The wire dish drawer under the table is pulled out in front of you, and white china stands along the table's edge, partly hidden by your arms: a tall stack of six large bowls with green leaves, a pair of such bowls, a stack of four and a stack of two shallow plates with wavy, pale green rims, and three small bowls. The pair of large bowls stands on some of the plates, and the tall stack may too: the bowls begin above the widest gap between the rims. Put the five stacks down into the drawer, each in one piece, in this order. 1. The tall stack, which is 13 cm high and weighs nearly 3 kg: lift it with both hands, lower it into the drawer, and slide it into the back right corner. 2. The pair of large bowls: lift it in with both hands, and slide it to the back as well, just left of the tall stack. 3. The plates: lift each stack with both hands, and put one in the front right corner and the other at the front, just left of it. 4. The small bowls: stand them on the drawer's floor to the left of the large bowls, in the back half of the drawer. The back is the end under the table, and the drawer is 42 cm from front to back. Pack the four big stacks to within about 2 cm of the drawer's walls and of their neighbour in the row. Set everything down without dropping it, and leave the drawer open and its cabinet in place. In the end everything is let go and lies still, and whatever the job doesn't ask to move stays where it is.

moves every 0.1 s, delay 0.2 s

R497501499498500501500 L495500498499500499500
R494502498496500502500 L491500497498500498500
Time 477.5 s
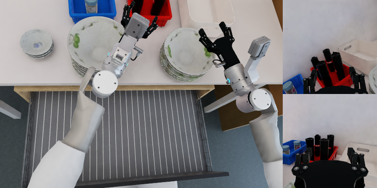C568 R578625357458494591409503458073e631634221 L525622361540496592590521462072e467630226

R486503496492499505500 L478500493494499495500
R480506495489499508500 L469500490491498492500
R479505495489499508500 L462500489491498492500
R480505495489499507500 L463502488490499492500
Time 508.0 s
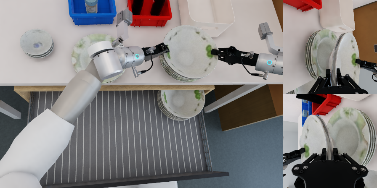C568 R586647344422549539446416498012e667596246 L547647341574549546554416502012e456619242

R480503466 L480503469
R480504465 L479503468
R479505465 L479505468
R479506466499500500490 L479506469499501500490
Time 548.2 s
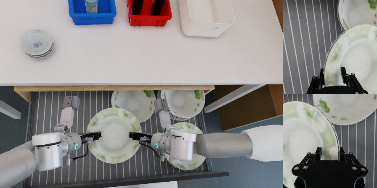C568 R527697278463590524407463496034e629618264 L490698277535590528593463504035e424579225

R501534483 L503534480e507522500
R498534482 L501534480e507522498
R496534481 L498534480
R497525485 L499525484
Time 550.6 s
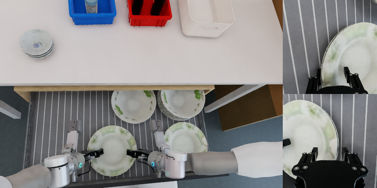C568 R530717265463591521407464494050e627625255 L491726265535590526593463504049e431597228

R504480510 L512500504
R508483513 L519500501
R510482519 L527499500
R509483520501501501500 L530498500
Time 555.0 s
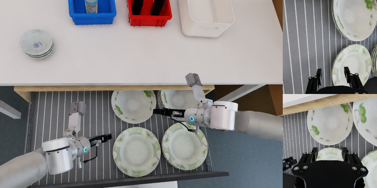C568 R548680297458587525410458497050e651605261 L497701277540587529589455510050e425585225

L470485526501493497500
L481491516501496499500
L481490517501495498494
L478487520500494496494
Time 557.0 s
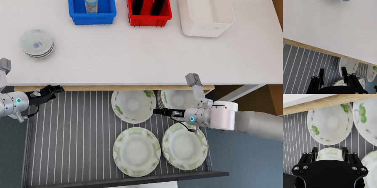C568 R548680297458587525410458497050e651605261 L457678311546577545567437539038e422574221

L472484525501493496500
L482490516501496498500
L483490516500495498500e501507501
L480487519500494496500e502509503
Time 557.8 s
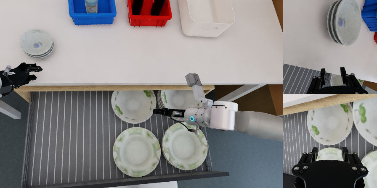C568 R548680297458587525410458497050e651605261 L441668325546572552555431548034e423577224

L476486521501494497500
L482490515501495498500
L487492512500497498500e503510504
L489494511500497498500e504512505
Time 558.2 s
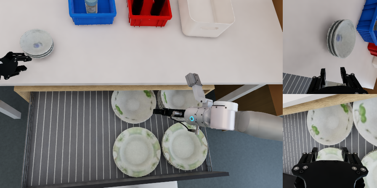C568 R548680297458587525410458497050e651605261 L433664331545570555548429551034e424579227

L489494510501496498500
L491497506
L493497506499498499500
L495497506
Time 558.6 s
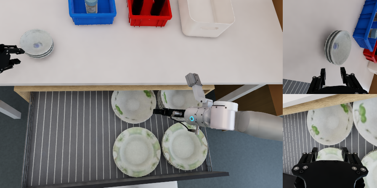C568 R548680297458587525410458497050e651605261 L429661334544569558545427552034e425581228

L495497506500499499500
L494497505500498499500
L494497506e503510501
L496498504e503510500
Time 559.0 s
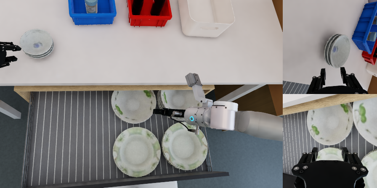C568 R548680297458587525410458497050e651605261 L427660336544569558543427554034e425582230

L500500502
L500502499
hold
hold
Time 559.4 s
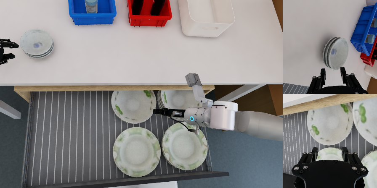C568 R548680297458587525410458497050e651605261 L426659338544568558542427554034e426585230

hold
L502506502
L503510504
L506518507
L507524510501499499500
L509523510
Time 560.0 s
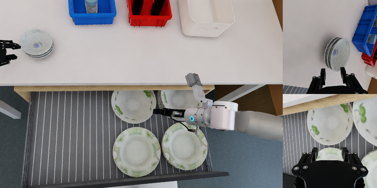C568 R548680297458587525410458497050e651605261 L426662339544568558542427554034e427586232

L507519508e511518511
L505513508e510515509
L506509509
L506509508
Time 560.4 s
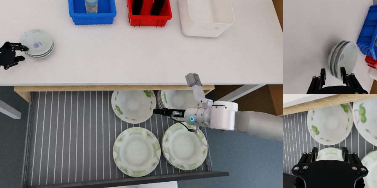C568 R548680297458587525410458497050e651605261 L429670342544568559542427554034e431592237

L507508509
L506508507
L504506506
L501503503500500500471
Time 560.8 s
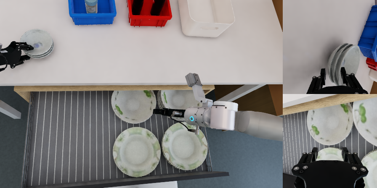C568 R548680297458587525410458497050e651605261 L432673345544568559541426554034e434595240

L501501501500500500471
L500501499500500500482
L500502499499500501490
L500502499499500501490
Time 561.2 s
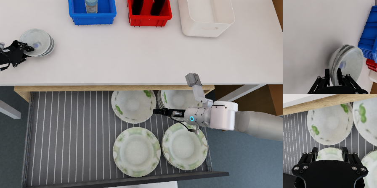C568 R548680297458587525410458497050e651605261 L432674347544567560541426554016e435596242

L500501499499500500490
L500499499
L500497499
L500492499
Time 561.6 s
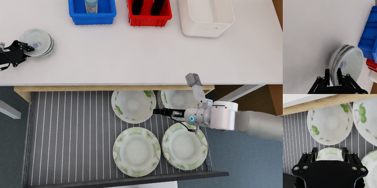C568 R548680297458587525410458497050e651605261 L432674347544568559541426554016e435596242

L499487500
L499483502
L500480504
L500484504
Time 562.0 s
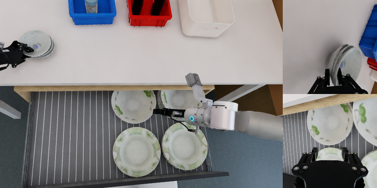C568 R548680297458587525410458497050e651605261 L432672345544569558541428555015e434595240

L500487504e499503495
L500491503e501505497
L502491505
L502494504
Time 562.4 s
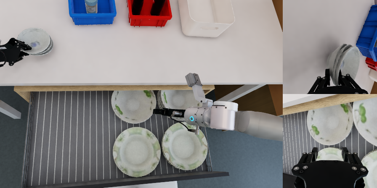C568 R548680297458587525410458497050e651605261 L432669345543570558542428556015e433594238

L502495504
L501494504
L501494504
L501495503
L500497502
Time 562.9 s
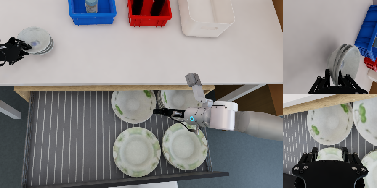C568 R548680297458587525410458497050e651605261 L432668345544569558541427555015e433595238

L500498502
hold
hold
hold
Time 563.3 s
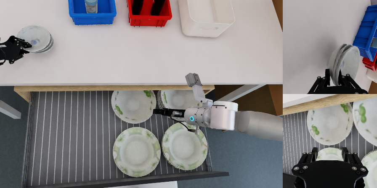C568 R548680297458587525410458497050e651605261 L432667346544568559541427555015e433595238

hold
L502500496
L503500492501501500490
L506502481
L509503473500501500490
L513504466500502500490
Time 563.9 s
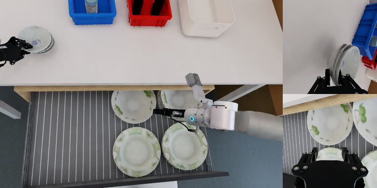C568 R548680297458587525410458497050e651605261 L434667344544567559541426553015e431594235

L515504463500503500490e489491465
L513504466e492493470
L513504467500502499490
L513503465
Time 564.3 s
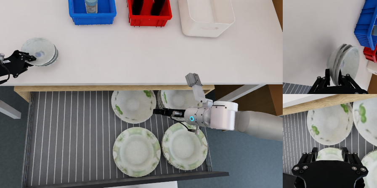C568 R548680297458587525410458497050e651605261 L438667333546566559542425552015e427590223

L513504465500502500490
L514505464
L515506463500502499490
L515507464499503499490e495475490
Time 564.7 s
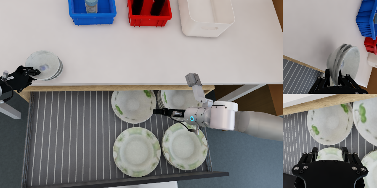C568 R548680297458587525410458497050e651605261 L444667321547564560541423549015e423582214

L515513463498503500490e497480493
L516514466
L515514468499502500490
L516522471
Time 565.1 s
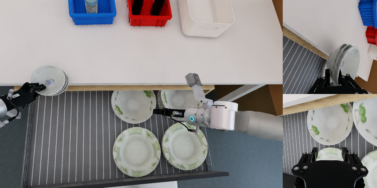C568 R548680297458587525410458497050e651605261 L449669309550563560542422547015e422573210

L515529474499502499490
L515527479
L512530486
L511534492
